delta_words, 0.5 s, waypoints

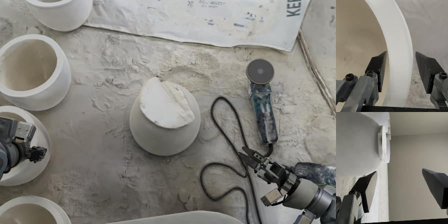R 202 985 232, -80 0 60, 0 -100 0, 61. L -373 1053 256, 6 95 30, 98 1 -21, 38. Camera 1201, 0 94 33, 100 0 0

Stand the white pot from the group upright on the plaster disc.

R left 1 up 1 tipaway 0 open 1 L right 5 up 30 near 5 tipaway 0 close 38
